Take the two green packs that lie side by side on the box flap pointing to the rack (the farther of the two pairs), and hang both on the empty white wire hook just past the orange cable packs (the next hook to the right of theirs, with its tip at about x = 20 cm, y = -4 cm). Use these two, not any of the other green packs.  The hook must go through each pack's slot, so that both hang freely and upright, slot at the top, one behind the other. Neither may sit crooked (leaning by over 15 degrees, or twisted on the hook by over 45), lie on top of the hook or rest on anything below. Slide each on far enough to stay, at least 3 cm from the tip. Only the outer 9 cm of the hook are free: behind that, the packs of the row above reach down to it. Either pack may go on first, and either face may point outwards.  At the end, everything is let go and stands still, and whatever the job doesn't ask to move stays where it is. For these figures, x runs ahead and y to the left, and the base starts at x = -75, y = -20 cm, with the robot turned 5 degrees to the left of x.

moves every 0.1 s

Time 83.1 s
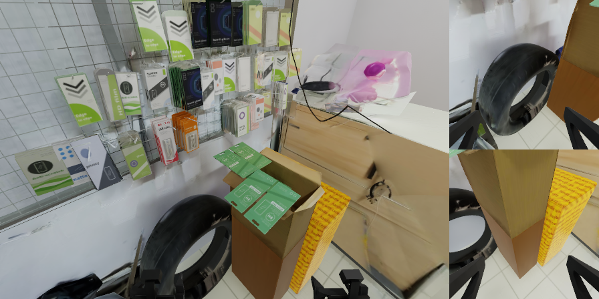C533 R573664326497540592600503502089e570649167 L454660325499537593600500501089e460649166 E500531

B504497500 E499499
R504497500 B508494500
R504497500 B512491500
R503498500 B515489500
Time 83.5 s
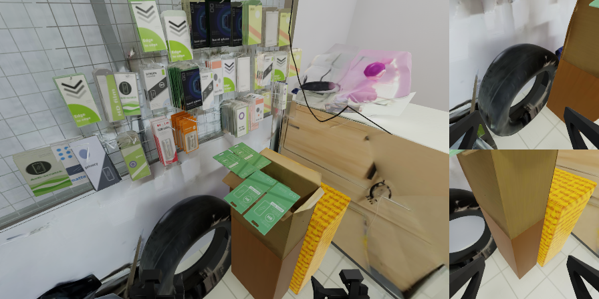C532 R573662327498540592600503501089e569647168 L454658327499537593600500501089e459647168 E500531

R503498500 B516488500
R503498500 B516488500
B516488500
B516488500
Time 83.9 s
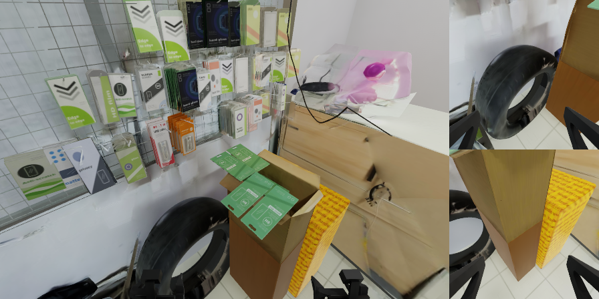C532 R572663328497540592600503502089e569649169 L452659327498537593600500502089e459649168 E500531

B516488500
B516488500
B516488500
B516488500
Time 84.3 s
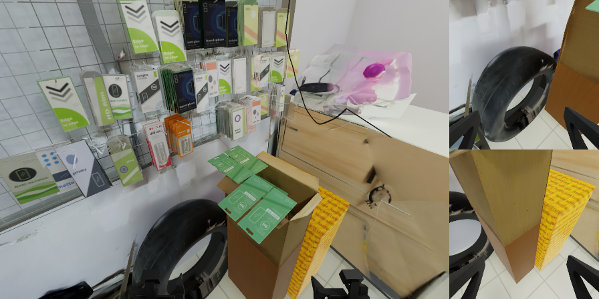C532 R571662321498540592600503501089e567647162 L452658321499537593600500501089e457647162 E500531

B516488500
B517488500
B517488500
B517488500
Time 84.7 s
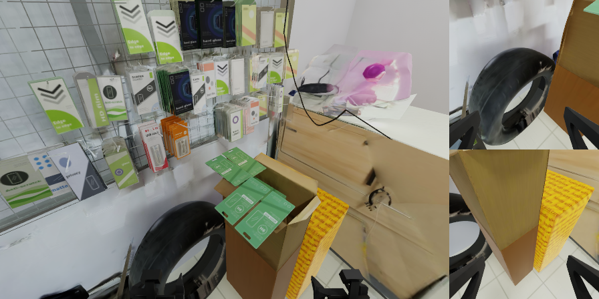C533 R570665329498540592600503501089e566650171 L450661329499537593600500501089e456650170 E500531

B516488500
B516488500
B516488500
B516488500
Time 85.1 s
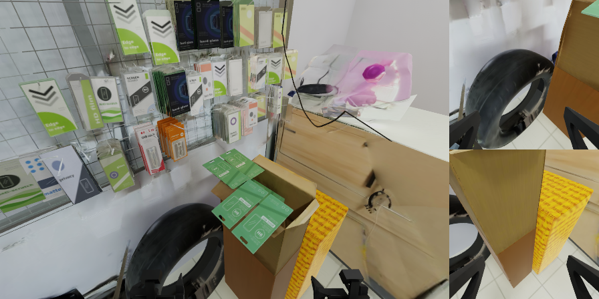C532 R571662328498540592600503501089e567647169 L451658328499537593600500501089e457647169 E500531

B516488500
B516488500
B516488500
B516488500
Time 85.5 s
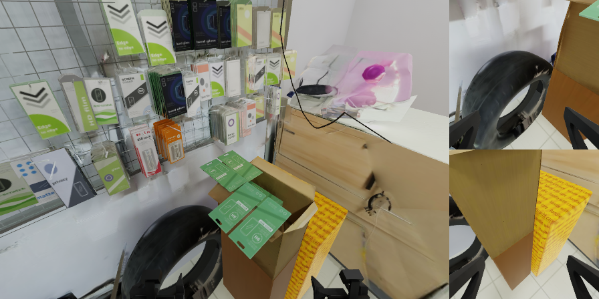C532 R571665327498540592600503501089e568650169 L452661327499537593600500501089e458650168 E500531

B516488500
B516488500
B516488500
B516488500
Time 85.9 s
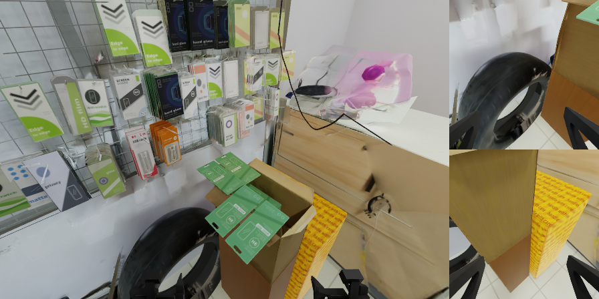C532 R574660332497540592600503502089e571645173 L455656331498537593600500502089e461645172 E500531

B516487500
B513490500
B509493500
B505496500
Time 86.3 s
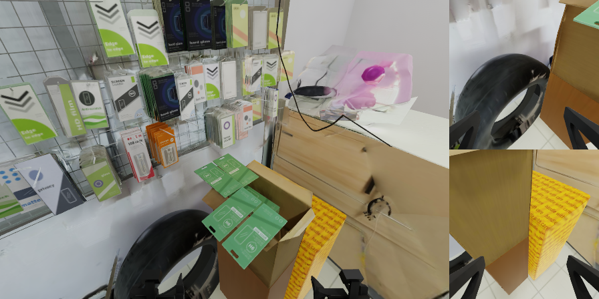C532 R571662328498540592600503501089e568647169 L452658328499537593600500501089e457647169 E500531

hold
hold
hold
R499498502 L501499504500500498500
R499495503501498500500 L501498507501500496500
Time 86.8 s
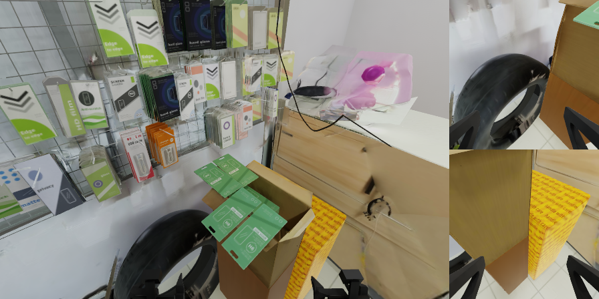C532 R571662328498540591600503501089e568647169 L452658328500537593600499501089e458648170 E500531

R498488506502496501500 L503494517502500491495
R497482509503495501500 L506493524502499486495
R498472515505494502500 L506490532502499482491
R496468518506492502500 L508488536503499480494e509513538
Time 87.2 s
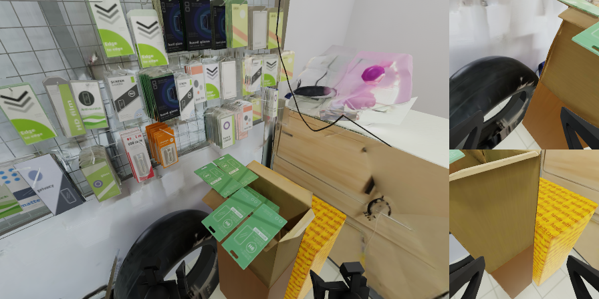C532 R570656331490537592599506509089e572649173 L455656337507535594597478501080e463651179 E500531

R496464520507491502500e526507522 L506488535503499482492e503511536
R496463520507490502500 L504490532503499485495
R497468517505491501500 L504493525502499488500
R497468517505492501500 L504493525502499487494e503505525
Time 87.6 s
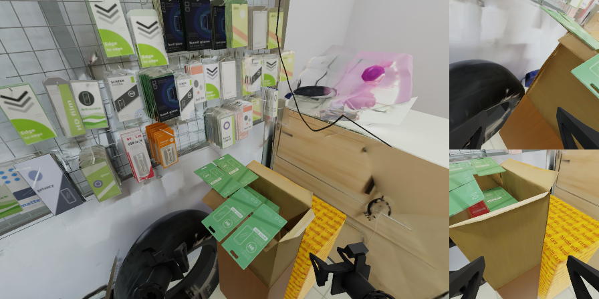C532 R568643338478529593597507521089e580651181 L456653349512530595591458502072e466654191 E500531

R495466517506491502500 L507492526502500485494e499505526
R496469516506492502500 L504493524502500488500
R497469518506493501500 L503491525502499489495
R495469520505491502500 L504491526502499486495e501503525
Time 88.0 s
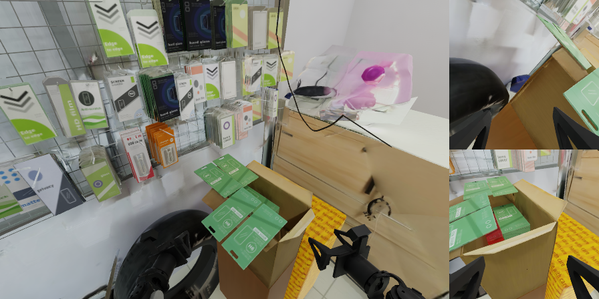C532 R566631344466522591594508533089e586653190 L459651358517525595581442501064e467656199 E500531

R495469519505491502500 L506492524502500486500e496503523
R497469522506492502500 L504491525503500487494
R496471524506492502500 L503492527503499486494
R496476521505493502500 L504492525502499487500e498501523
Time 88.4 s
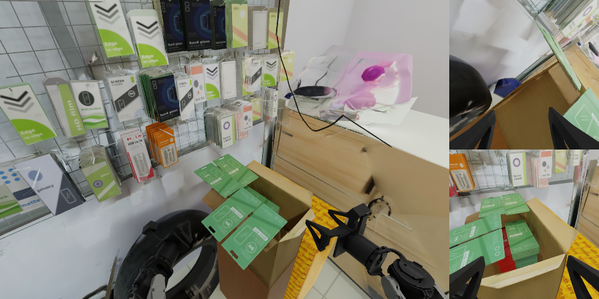C532 R564620352455514588589508545089e592654203 L461649367521519596568427500056e468657209 E500531

R496474523505493501500 L506490525502499487495e493501522
R494474525506491502500 L503491525502500488495
R495477525505492502500 L501493524502499488500
R495476528505492502500 L503491525502499487495
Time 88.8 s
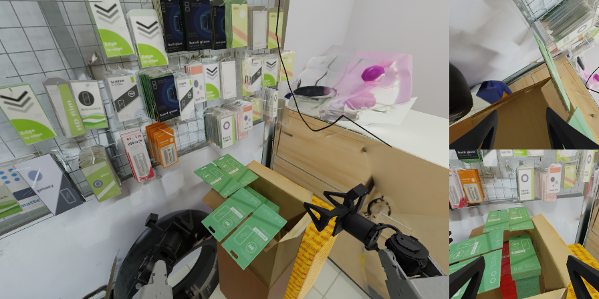C532 R562611360445507583584508554089e596653217 L462647376523514596555416499051e468657217 E500531

R492477529505491502500 L507491526502499485495e495499523
R494479529505492502500 L507491525502500487500e488500521
R496477530506493502500 L503492525502500488494
R493476531506492502500 L498492527502498487494
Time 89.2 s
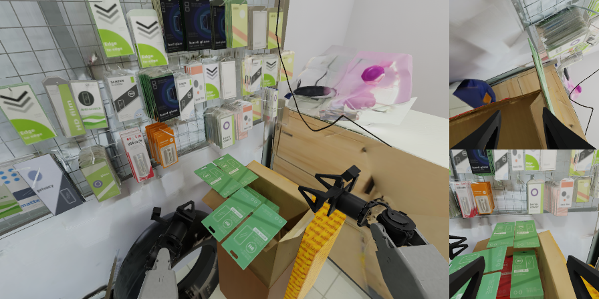C532 R559604371435500576576506564089e599651231 L463645385524507597538407497042e468656226 E500531

R494480528505493502500 L503492524502499487500e496497522
R495477528505493502500 L508489525503500487495e491497522
R494477529505492502500 L507491527502500488495
R495482527505493502500 L496493526502498490500
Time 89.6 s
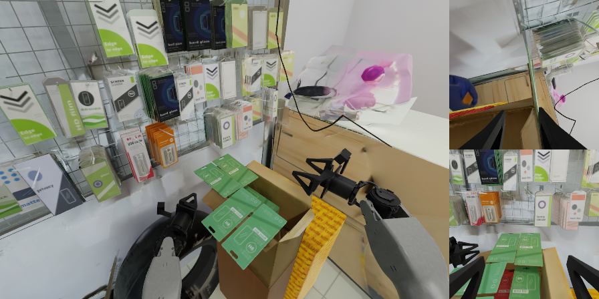C532 R556597382428494569569504573089e599647246 L466643395524501597521402496035e468655234 E500531

R497480525505494502500 L500490528502498490500e495495526
R496482522504494501500 L504491529502499490500e491494526
R495486520503495501500 L505493528501500493500
R499489512502498501500 L498493517501499497500
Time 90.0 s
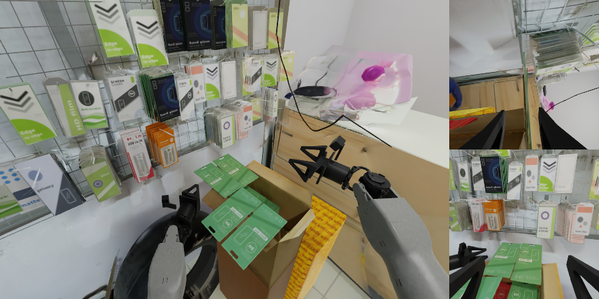C532 R554591389423489563563501578089e600643256 L468640404523497597509401494035e467653243 E500531

R499492507502498501500 L497493513501499497500
R498495506 L500495513501499497500e486497511
R498496508501498501500 L500498514e483497512
R498494506 L498495512501500500500
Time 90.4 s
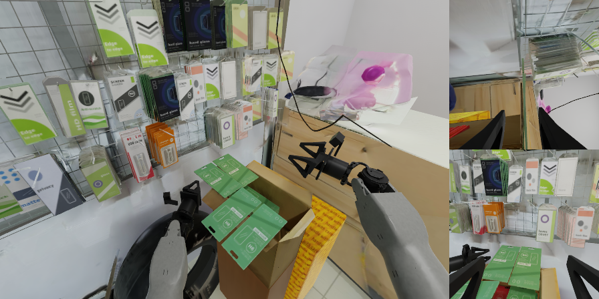C532 R554590391422488561562501579089e599642259 L469640408522496597505400494035e464652247 E500531

R498494505502498501500 L495494511501499499500
R498496504 L498495509
R498497505 L500497508501500498500e491498507
R499496504501499500500 L499496508e488498507
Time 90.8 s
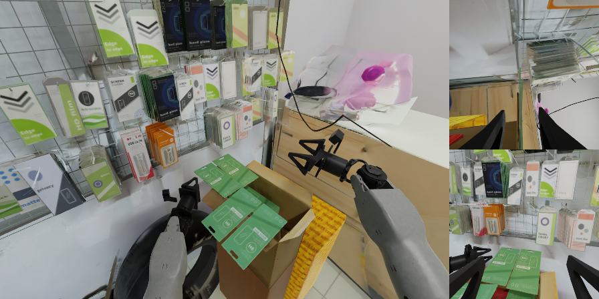C532 R554588393421487560560500580089e599641262 L467639412521494598502400493035e463651250 E500531

R499495504 L497497508
R499497503 L497497505
R499498501 L499497503
L499497501
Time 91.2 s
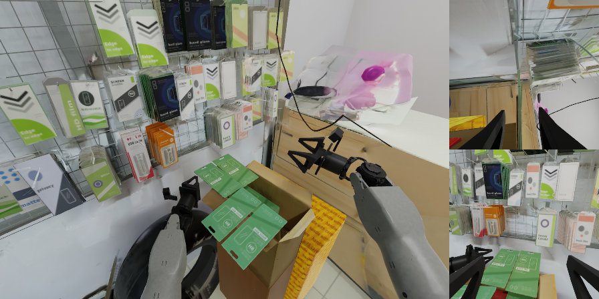C532 R554587394421487559560499580089e599640263 L467638414521494598503400493035e461651252 E500531

L498498501
L499498501
L499498501
L499498501
L499498501
L499498500
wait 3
L498500506498500499500
L498501513496501499500
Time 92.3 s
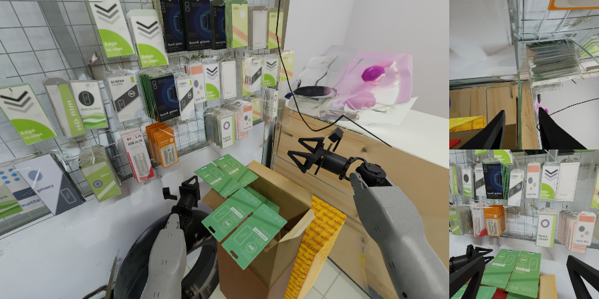C532 R554587394421487559560499580089e599640263 L467639415521495598502400494035e461650253 E500531

L501498521497502500500
L503496523498502500500
L502496519
L503498515499501500490e494493515
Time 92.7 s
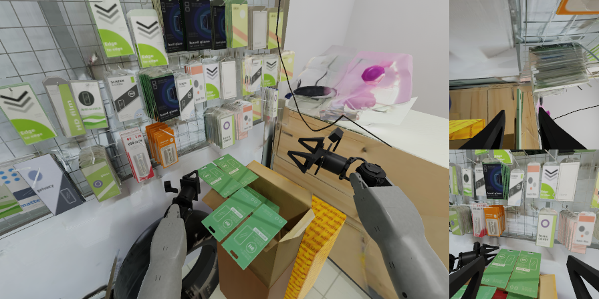C532 R554587394421487559560499580089e599640263 L467638422522497598502400497033e460647260 E500531

L504500513499501500490e494494512
L502501511499500500494
L501499510
L503499508
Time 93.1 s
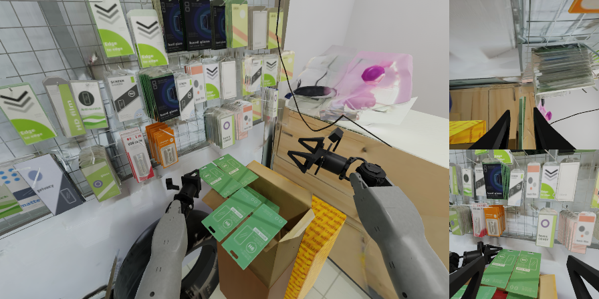C532 R554587394421487559560499580089e599640263 L467638426522499597502400498025e459645264 E500531

L503500508500500500495
L503499508500500500495
L503499507e495496507
L503498504501501500480e495497504
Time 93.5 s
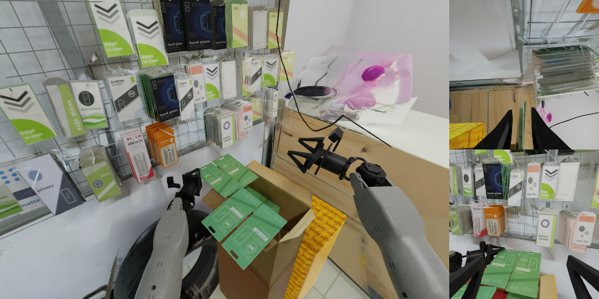C532 R554587394421487559560499580089e599640263 L469639429522499598502400499014e459644267 E500531

L502499502501501500480
L500498500501500500492
L499499500500500500495
L500499500500500500495
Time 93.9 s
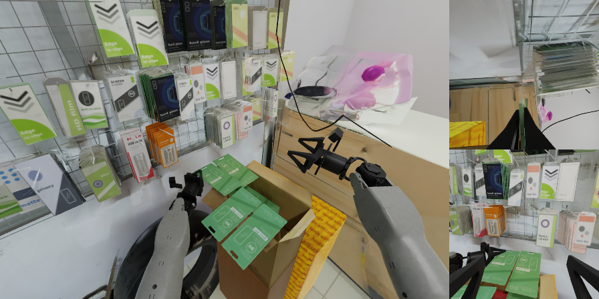C532 R554587394421487559560499580089e599640263 L470639429523499597502400498005e459643267 E500531

L500499500500500500495
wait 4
L500495500499500498495
L500490500498500497495
L502474497502499499495
L505461493505499502495
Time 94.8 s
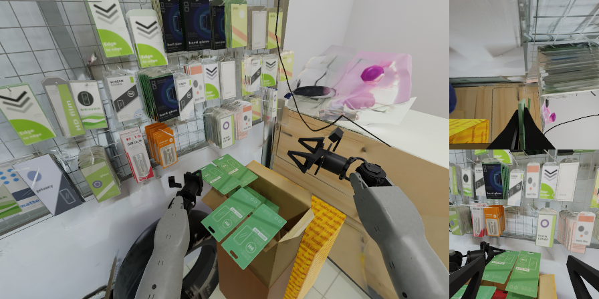C532 R554587394421487559560499580089e599640263 L469640429522504597503400503005e459643267 E500531

L508448489511498507495
L500500500500500500495 B500500500
L500500500500500500495
L502497502502502498495
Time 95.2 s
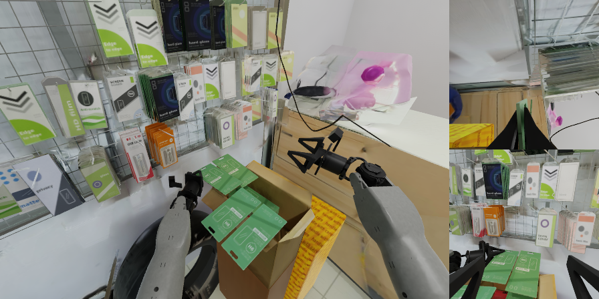C532 R553587394421487559560499580089e599640263 L469639428518506598508400504005e459644266 E500531

L501499502
L502499501
L503498501
L503498501
L502498501500501499508
L502498501
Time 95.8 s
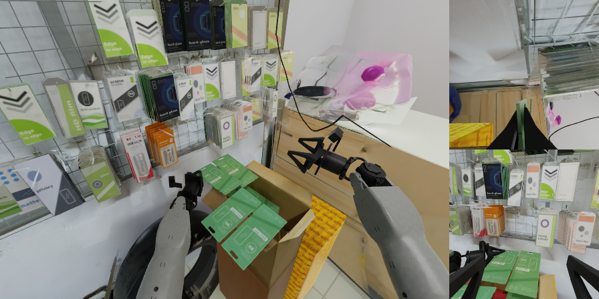C532 R553587394421487559560499580089e599640263 L469639428519505598508400504005e459644266 E500531

L502498501
L502498501
L502498501
L498498501
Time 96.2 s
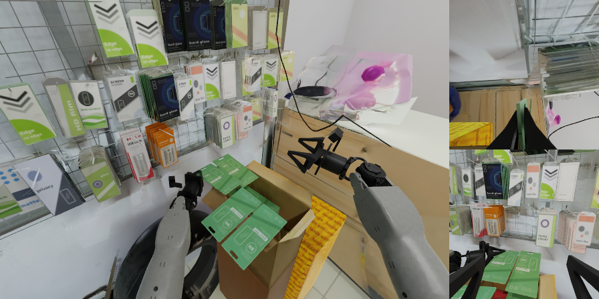C532 R553587394421487559560499580089e599640263 L469639428520505598507400504006e459644266 E500531

L495498501
L494498500
L492498500
L489500500
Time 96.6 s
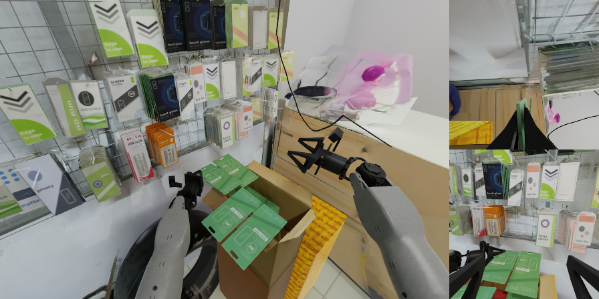C532 R554587394421487559560499580089e599640263 L469639428521506598507400504006e459644266 E500531

L488501500
L489501500
L490501500
L491500500
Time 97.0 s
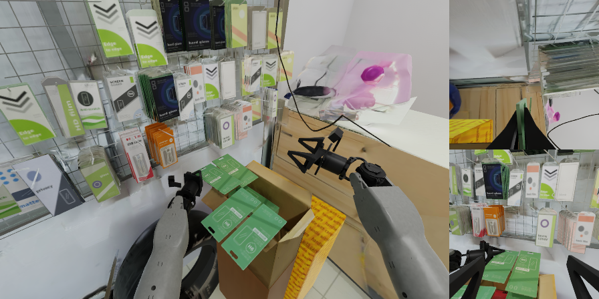C532 R554587394421487559560499580089e599640263 L469639428522506597507400504006e458644266 E500531

L491500500
L491501500
L491501500
L492501500
L492500500
L492501500
L493501500
L493501500
L492501500
L493501500
L493501500
L493501500
L494501500
L494501500
L494501500
L494501500
L495501500
L495501500
L494501500
L495501500
L495500500
L495501500
L495501500
L496500501501500499514
L497500503502502499500
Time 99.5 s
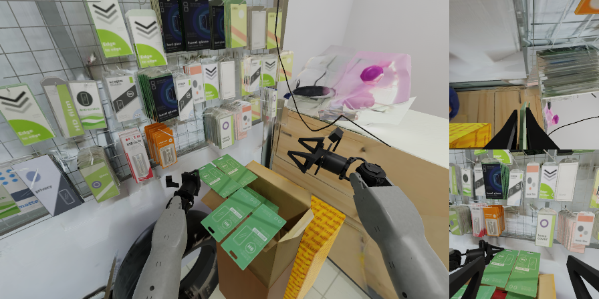C532 R553587394421487559560499580089e599640263 L464638429519503598506400502013e457644266 E500531

L505499503503506498500
L516501502503508497496
L519501501502508497500
L519502501501508498500
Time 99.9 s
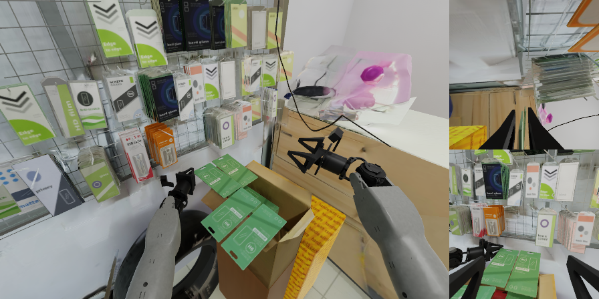C532 R553587394421487559560499580089e599640263 L461638430523499597503400498014e455643268 E500531

L517501500501506499500
L517500499501505499500
L516501498500504500500
L516503498499504500500
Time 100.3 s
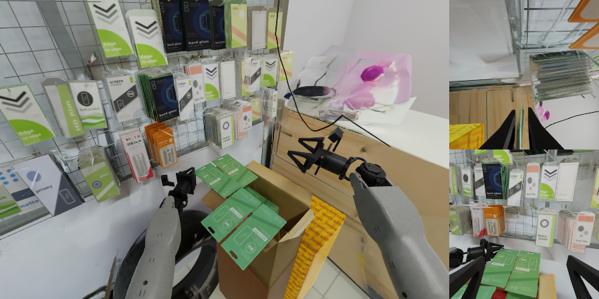C532 R553587394421487559560499580089e599640263 L462637431524497597502400497013e455642269 E500531

L516502499499504500500
L516501499500504500500
L516501498500504500500
L516502498499504500500
L516503498499504500500
L516502498500504500500
L516502498500504500500
L516502498499504500500
L517502498499504500500
L517502498500504500500
L519503496500506500506
L522504495499509500506
L523506494499510500500
L521505494499509500500
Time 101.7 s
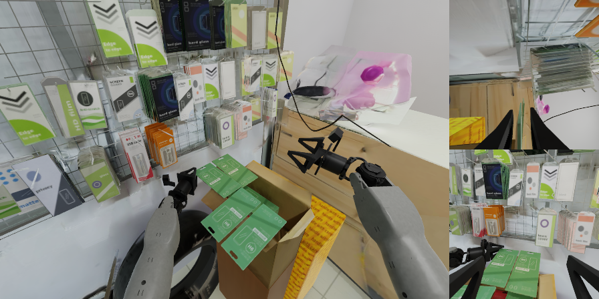C532 R553587394421487559560499580089e599640263 L464638430531498595502400497018e453642269 E500531

L522505494499508500500
L523504494499508500500
L521504495499507500500
L517503496499505500500
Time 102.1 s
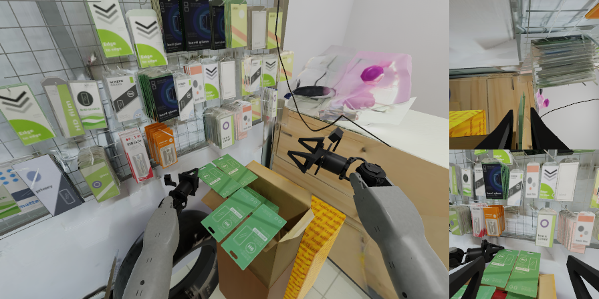C532 R553587394421487559560499580089e599640263 L466638429535498594501400497018e453642269 E500531

L515503497499504500500
L516503497499504500500
L516502497500504500500
L516502497500504500500
L516503497499504500500
L516503497499504500500
L516502497500504500500
L516502497500504500500
L516503497499504500500
L516503497499504500500
L516502497500504500500
L516502497500504500500
L516503497499504500500
L516503497499504500481
L516502497500504500481
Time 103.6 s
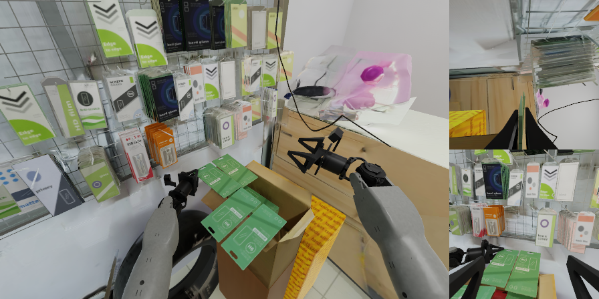C532 R553587394421487559560499580089e599640263 L466638429535498594501400497005e452642269 E500531

L517503497500504500492
L516503497499504500500
L516503497499504500500
L516502497499504500500
L516502497500504500498
L516502497500504500497
L516503497499504500497
L516502497499504500497
L516502497500504500497
L516502497500504500497
L516503497499504500497
L516503497499504500497
L516502497500504500497
L516502497500504500497
L516502497499504500497
L516502497499504500497
L516502497500504500497
L516500496500504500497
L515498496499504500497
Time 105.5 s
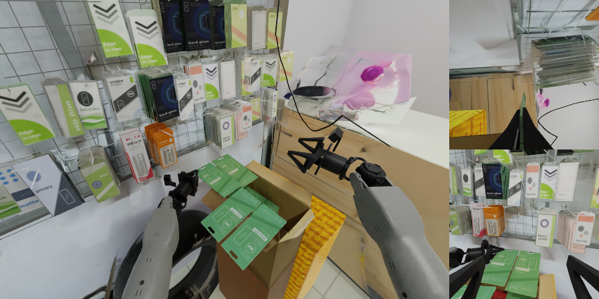C532 R553587394421487559560499580089e599640263 L466638429535498594502400498003e452642268 E500531

L514496493500503498497
L513494490501502496497
L518491486501501497497
L520489485502501499497
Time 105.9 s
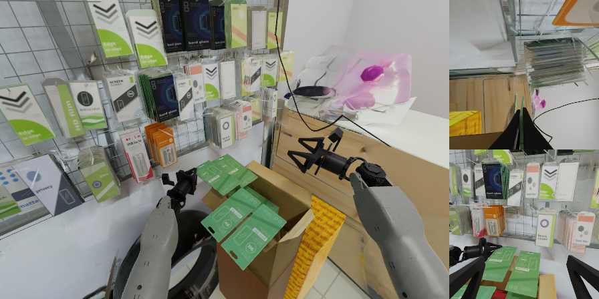C532 R553587394421487559560499580089e599640263 L465634426533496594500400496003e453644266 E500531

L528476487503502504497
L530466491504502509497
L529463492507500512497
L524465493510499513497
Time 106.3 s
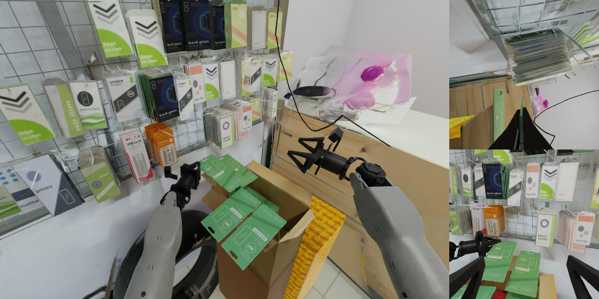C532 R553587394421487559560499580089e599640263 L470624423531494595510401491003e454645264 E500531

L520474492512497514497
L516480492512496514497e501503495
L516482492512497513497
L519484491511497513497
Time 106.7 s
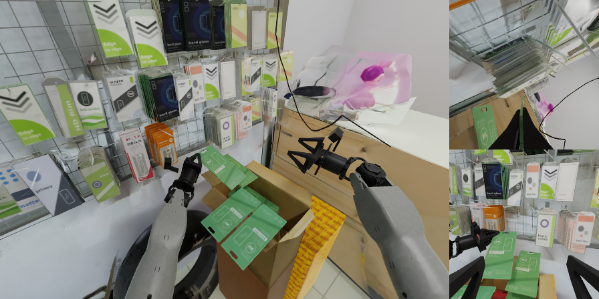C532 R553587394421487559560499580089e599640263 L471611422523481595532409474003e452645263 E500531

L520485491511497514497
L517483491511496514497
L516483492511496514497
L516482492512496514497
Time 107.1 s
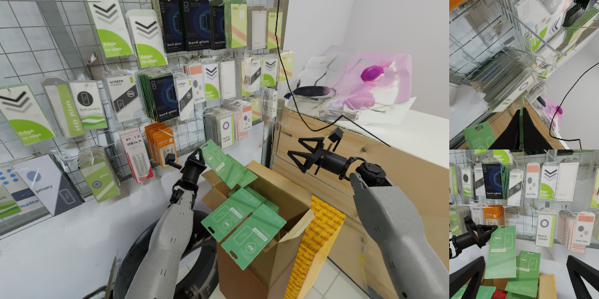C532 R553587394421487559560499580089e599640263 L473604419518469593552423464003e449645263 E500531

L517483492511497514497
L517482493511497513497
L516479494512496513497
L516479494512496514497
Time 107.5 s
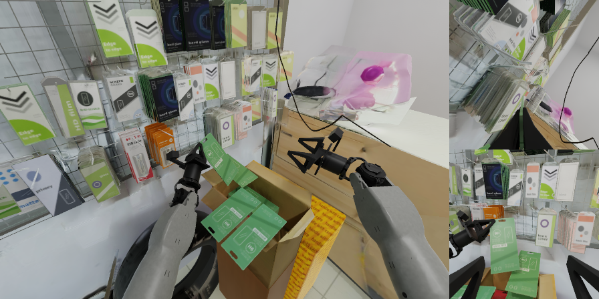C532 R553587394421487559560499580089e599640263 L475596416517456588569441458003e446644263 E500531

L517481494511496515497
L515481494511496514497
L514482494511496514497e500497506
L515483495510496513497e501496506
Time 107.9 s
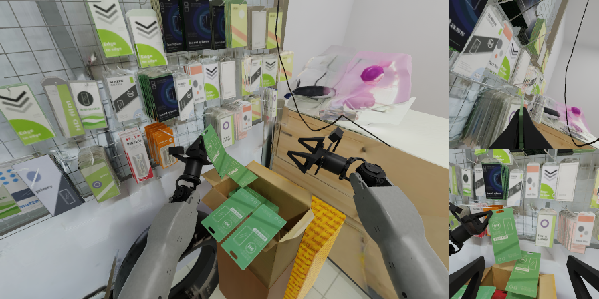C532 R553587394421487559560499580089e599640263 L476586413520444581583465456003e444643266 E500531

L513488500508497511497
L507491504507497509497
L504497508504498507497
L504501508501500504497
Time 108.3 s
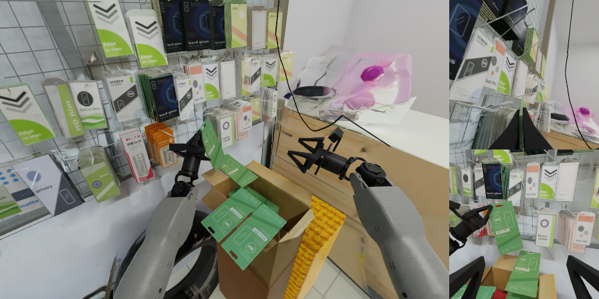C532 R553587394421487559560499580089e599640263 L475582414521438576588478458003e442641269 E500531

L505504508
L506504507
L507504506
L507504506499502502497
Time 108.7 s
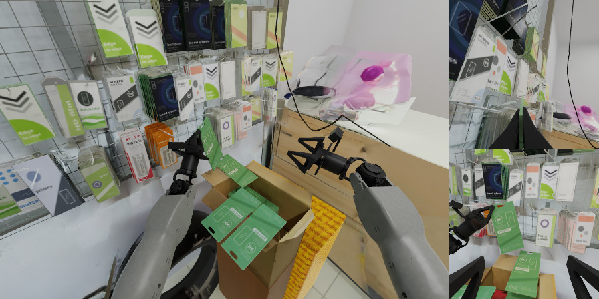C532 R553587394421487559560499580089e599640263 L474582417522438575588480458003e442639271 E500531

L507504506
L507505505
L510504502
L512504501
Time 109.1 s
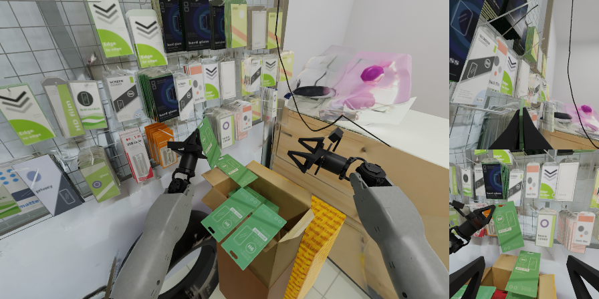C532 R553587394421487559560499580089e599640263 L473582418523438575589481458003e441639272 E500531

L512505501
L511504501
L511504501
L512505501
L512504501
L512504501
L512504501
L512504501
L512505501
L508503501
L505502501
L504502501
L504502500
L503502500
L503501500
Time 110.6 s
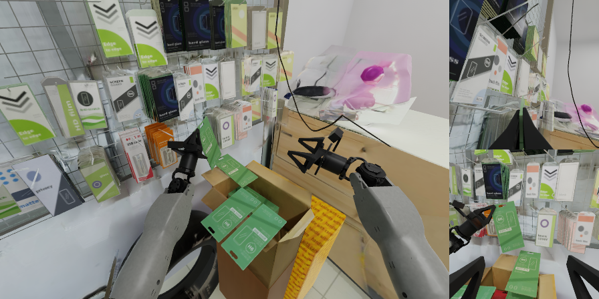C532 R553587394421487559560499580089e599640263 L473582418523439575589481458003e441639272 E500531

L503501500
L503501500
L502501500
L502501500
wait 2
L498501500502499499497
L495502501503499499497
L494503503503499499497
L494501505
